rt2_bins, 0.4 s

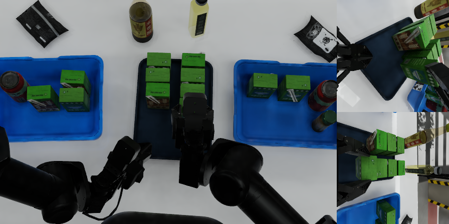R 459 -61 123, 71 -1 -70, -1 -100 0, 56. L 374 52 20, 59 -43 -69, -59 -81 1, 0. Camera 134 -10 1176, 28 1 -96, 3 -100 0

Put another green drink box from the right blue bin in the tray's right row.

0 134 128 107 128 128 128 139 128 128 128 128 128 128 255
